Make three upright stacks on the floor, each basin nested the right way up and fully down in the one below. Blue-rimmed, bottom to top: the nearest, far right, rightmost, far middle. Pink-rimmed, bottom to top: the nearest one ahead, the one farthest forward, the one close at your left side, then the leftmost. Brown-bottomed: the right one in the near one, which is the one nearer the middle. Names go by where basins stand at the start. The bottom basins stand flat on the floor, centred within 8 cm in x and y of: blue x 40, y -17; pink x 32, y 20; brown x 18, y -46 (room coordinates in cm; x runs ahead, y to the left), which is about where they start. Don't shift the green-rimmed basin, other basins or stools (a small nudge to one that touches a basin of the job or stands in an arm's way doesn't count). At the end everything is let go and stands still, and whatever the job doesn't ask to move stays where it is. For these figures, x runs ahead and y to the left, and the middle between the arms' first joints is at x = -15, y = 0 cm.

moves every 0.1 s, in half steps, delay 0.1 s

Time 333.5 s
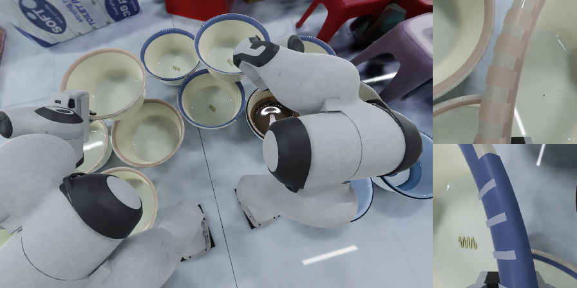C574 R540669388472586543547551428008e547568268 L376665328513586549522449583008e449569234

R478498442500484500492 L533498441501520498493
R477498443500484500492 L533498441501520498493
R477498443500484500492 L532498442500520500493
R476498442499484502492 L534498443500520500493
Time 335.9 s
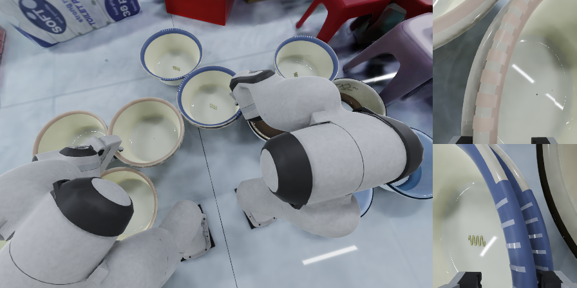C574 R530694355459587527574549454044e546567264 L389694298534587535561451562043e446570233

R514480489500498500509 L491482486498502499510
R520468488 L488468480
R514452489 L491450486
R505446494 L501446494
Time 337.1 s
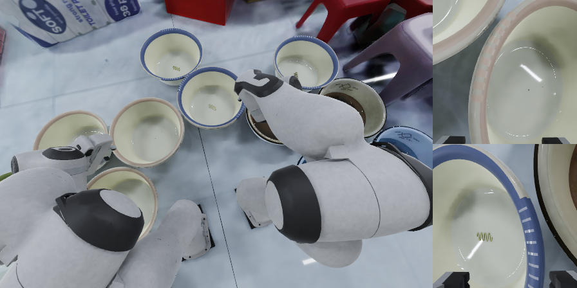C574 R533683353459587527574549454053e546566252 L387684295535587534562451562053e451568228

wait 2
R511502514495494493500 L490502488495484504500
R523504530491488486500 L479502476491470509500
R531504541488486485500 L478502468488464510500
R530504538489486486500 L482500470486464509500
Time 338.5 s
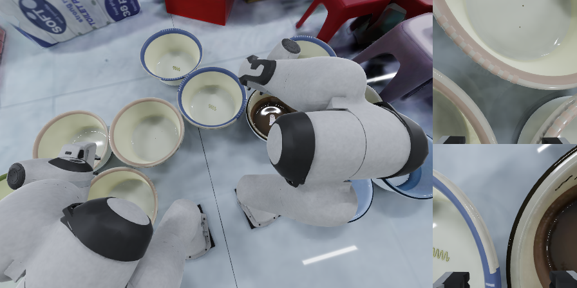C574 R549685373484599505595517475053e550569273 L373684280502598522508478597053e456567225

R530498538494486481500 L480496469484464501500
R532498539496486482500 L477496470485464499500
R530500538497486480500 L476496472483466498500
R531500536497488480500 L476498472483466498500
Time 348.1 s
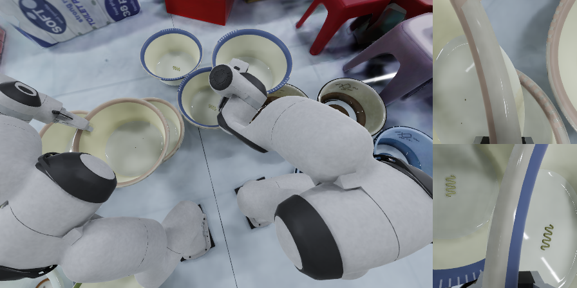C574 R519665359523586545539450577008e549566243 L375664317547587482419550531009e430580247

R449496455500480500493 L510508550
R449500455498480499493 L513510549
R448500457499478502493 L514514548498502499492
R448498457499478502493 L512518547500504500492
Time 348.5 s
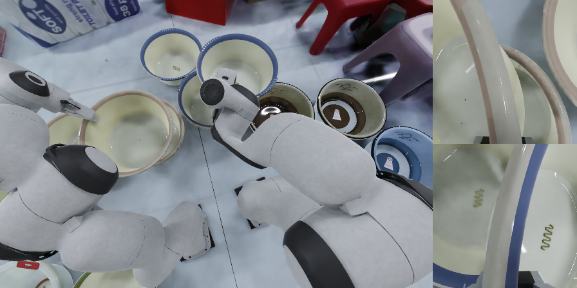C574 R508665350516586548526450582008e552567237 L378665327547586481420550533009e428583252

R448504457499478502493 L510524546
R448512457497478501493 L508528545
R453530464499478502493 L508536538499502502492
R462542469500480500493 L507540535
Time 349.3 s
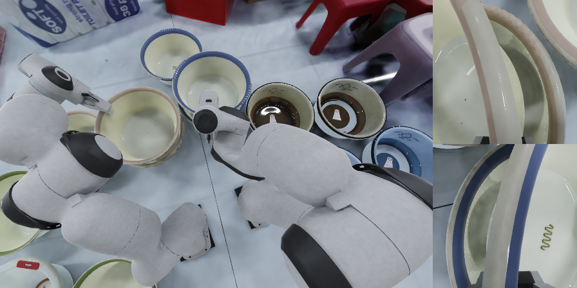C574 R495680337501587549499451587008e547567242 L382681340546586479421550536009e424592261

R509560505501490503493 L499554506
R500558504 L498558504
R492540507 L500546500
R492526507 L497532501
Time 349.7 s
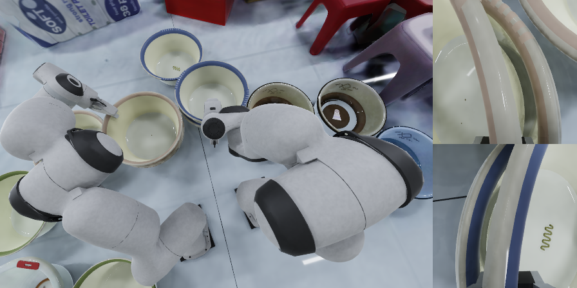C574 R497692336497587548496452587008e541566253 L382692341546586479422550536009e422595263

R497504501503502499514 L495508502501502503514
R499494493500502500514 L491498504501502503513
R498488490500500500529 L490492506499500502529
R499490484500500500515 L491494504500500500516
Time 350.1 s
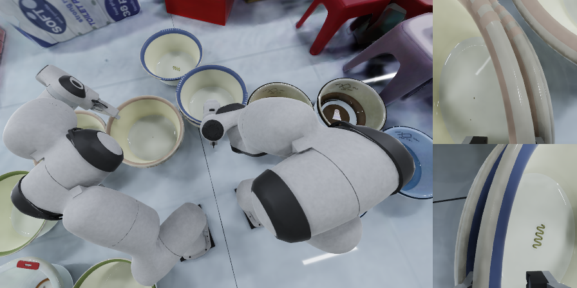C574 R496692336498587549496451587028e540566255 L381691341545587479421550537027e421596264

R500492487500502500524 L490496506500500500525
R499490488500500500516e513498480 L490498506500500500515
R500480482500500500509e521500459 L483484507500500500510
R503468477 L478472509
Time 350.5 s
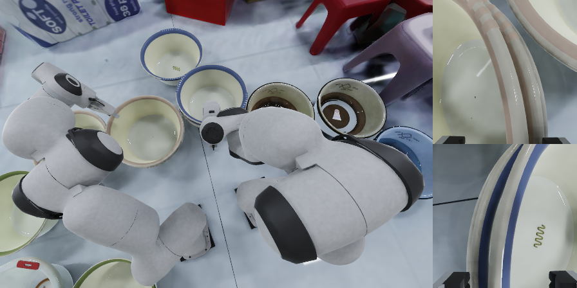C574 R496690333498587549496450587053e543566247 L379689342545587479421550537054e421597264

R502452483 L483456507
R502446492 L494452503
R500468500 L502472501
R500494500 L502494501
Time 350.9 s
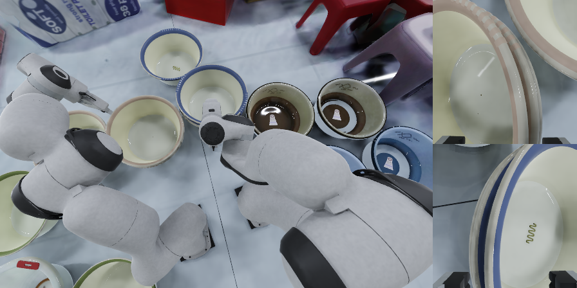C574 R496679331498586550496450586053e550567237 L377679343545587479422550537054e421597264

R501508498 L502512501
L499510502
L498504504
L499504502
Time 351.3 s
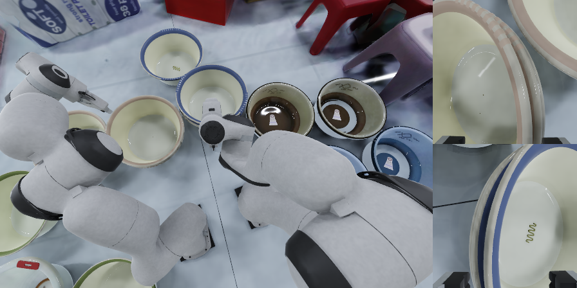C574 R497680331498587550496450587053e551567237 L377680343545587479422550537054e421596264

L499504502
L500504500
hold
hold
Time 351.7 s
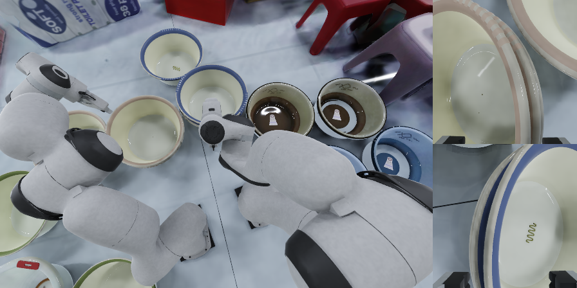C574 R496680331498587550496450587053e550567239 L377680343545587479421550537054e422595263

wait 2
R501504530 L526508489500496500500
R498508560 L551514479500492500500
R499508554 L544510480499494502500
R497510519 L515504492
R498506490 L496506500
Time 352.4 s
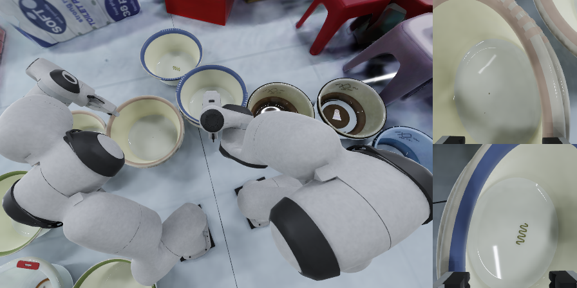C574 R496682339498587549496451587053e546566247 L384682340545587481420549534053e425591261

R504508493 L496514498
R506510501 L498512499
R502512501 L497512501
R500512500 L497512501
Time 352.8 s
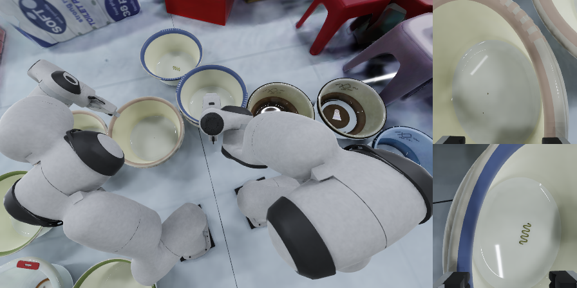C574 R496684338498587549496451587053e545566247 L383684340546587481420550533053e425592261

R500510500 L497512501
R501510498 L498512499
R500502500 L498512499
R502494501 L498512499
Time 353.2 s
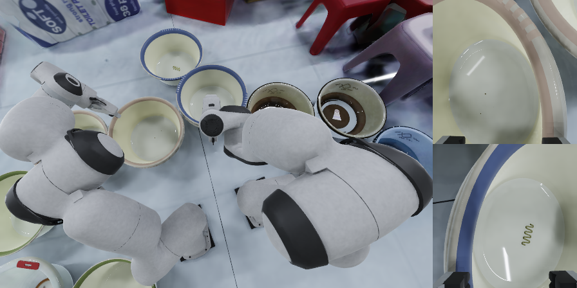C574 R496686338498587549496451587053e545566248 L383687340546587481420550533053e424593262

R502466501 L497504501
R503440499 L497494501
R501458521491514500500e538500484 L498464499
R499494545482528500500e509496548 L501440498
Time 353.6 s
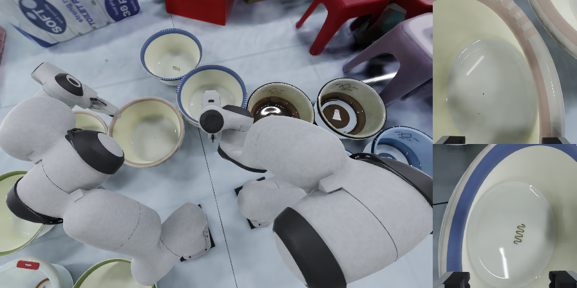C574 R496677339500587549501451587053e547566246 L383686341546587481420550534053e425592261

R493514571478530500500 L495454479504504509500
R490506571480530503500 L488490462508506515500
R494498560480530503500 L486518448509508518500
R494500560480530503500 L487512451509508518500
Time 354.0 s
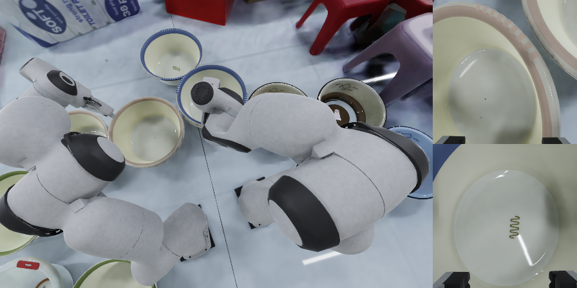C574 R495680353508594533523466591053e545566258 L381681335537591483417541538053e429586256

R493500566481530506500 L485500454508508520500
R493500566483530507500 L486502452508508520500
R495498563482530509500 L486506452510508519500
R492498563482530509500 L486506452510508519500
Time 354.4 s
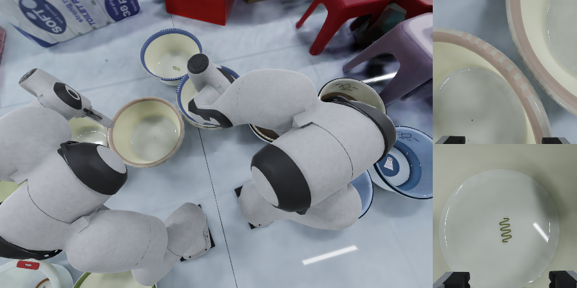C574 R494680366509598519546479586053e539569270 L377681326523596488415526545053e435579249

R494498564484530510500 L486502452510508519500
R495498567484530510500 L485500454510508519500
R496498565485530512500 L485502454511508517500
R493496566485530512500 L486502452509508518500
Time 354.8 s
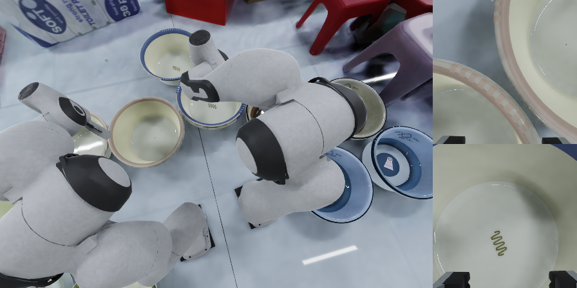C574 R492680379504600505566494575053e535573281 L374682317510599495415511551053e441574242

R496498565486532513500 L486502452509508518500
R495498567486532513500 L487502455510508519500
R495498567488530514500 L485504454511508517500
R493498566490530515500 L486506452511508517500
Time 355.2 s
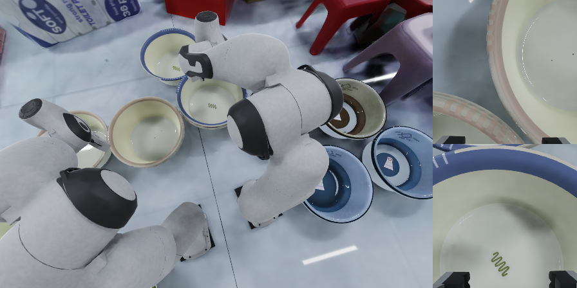C574 R490680392494600495582508557053e532579293 L371682307497600502417496556053e445570236

R494500564492532516500 L485506454511508517500
R496502565491532518500 L487506455513508518500
R496504568493530519500 L487506455511508517500
R495504567494530517500 L487506455511508517500
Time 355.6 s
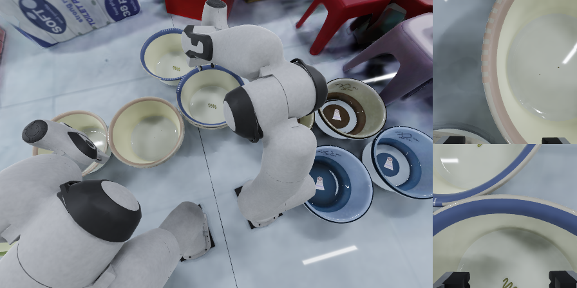C574 R489681405479598492591522535053e531586302 L367684298485598512422481559053e449569232

R494508564495532518500 L486508457512508515500
R494510564495532518500 L486510457514508516500
R496514568497530519500 L488512458514508516500
R496514568499530520500 L488510458514508516500
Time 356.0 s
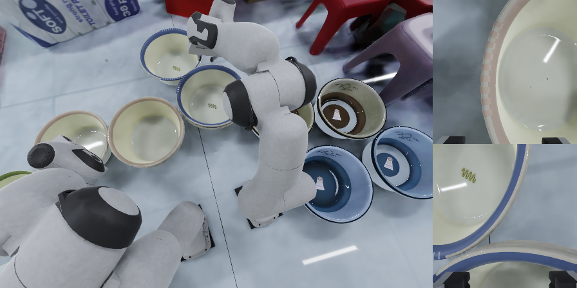C574 R487684418465594495593535512053e532594311 L364685289474594522428466560053e450568229

R494516560500528518500 L491512461513506514500
R498516548502524514500 L492510471510506512500
R499512538502520510500 L494510481509506509500
R500504522502512505500 L494506490506504505500
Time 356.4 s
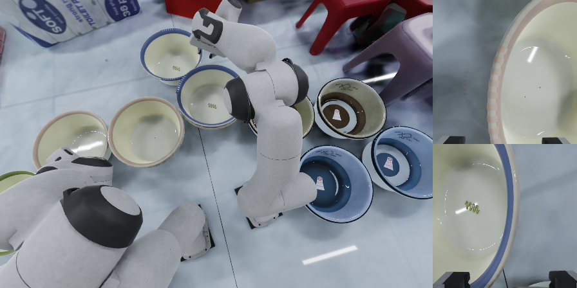C574 R485687428455589502589546495053e533601317 L362688282467590529433456560053e450568230

R502504519502508505500 L492504494504504505500
R502506519502510505500 L495506493504504505500
R504512522502510505500 L496508491504504505500
R502508517503508504500 L496506495504502505500
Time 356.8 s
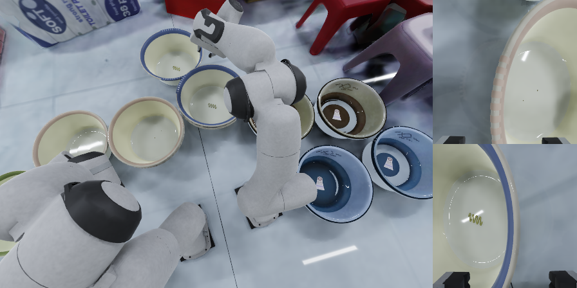C574 R485689432451587505587549489053e533604319 L361689280465588533436452560053e448569232

R502502517503508504500 L494504495504502505500
R503504515503508504500 L495506493
R503506515502508505500 L496504495504504502500
R503506515501506503500 L495504497504504502500
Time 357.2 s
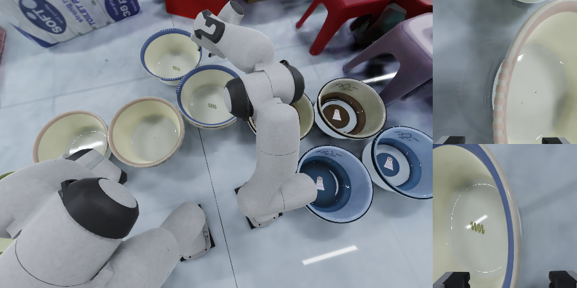C574 R484690434449586509584552485053e533606320 L361690278463586535438449559053e447569233

R504500509 L496502498
R504498505
R504498500 L498500504
R505498503 L498500504
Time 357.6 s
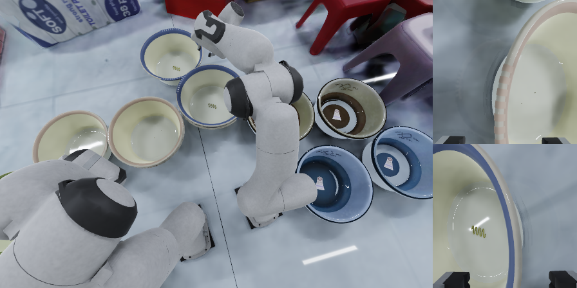C574 R484691435448585509584552484053e533607321 L360690277463585536438448559053e447569233

R505498503 L498500504
R505498503
R504498500
hold
hold
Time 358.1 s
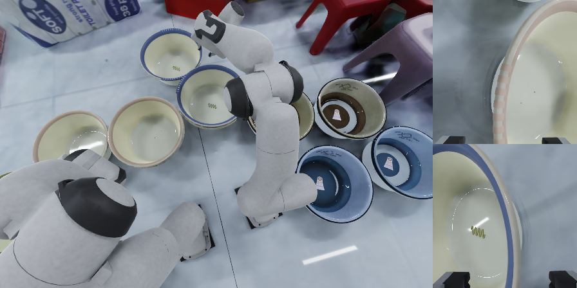C574 R485690435449585510584552484053e533607321 L360690278463585536438448559053e445570234

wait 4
R487526503 L490524511
R475550505 L478548520
R463566510 L470564527
R462560512 L468560526
